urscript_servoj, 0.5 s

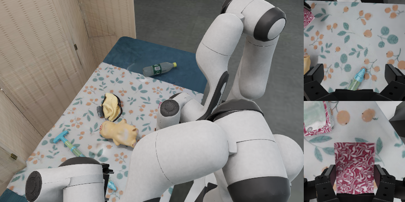R joints 3 9 44 -147 -16 153 147, 300 91 96, 1 0 -100, -75 66 -1, 53. L joints 54 6 -33 -121 -11 102 154, 439 364 240, -28 -35 -89, -14 93 -33, 85. Camera 220 535 1068, 18 -57 -80, -95 -30 0
servoj([0.0455, 0.1606, 0.7737, -2.5589, -0.2755, 2.6728, 2.5646]) # right
rq_move(97) # right
servoj([0.9378, 0.1025, -0.5717, -2.1070, -0.1860, 1.7821, 2.6880]) # left
rq_move(1) # left

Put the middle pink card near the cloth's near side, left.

servoj([0.2661, 0.3521, 0.6793, -2.3425, -0.4211, 2.5799, 2.5784]) # right
rq_move(128) # right
rq_move(0) # left
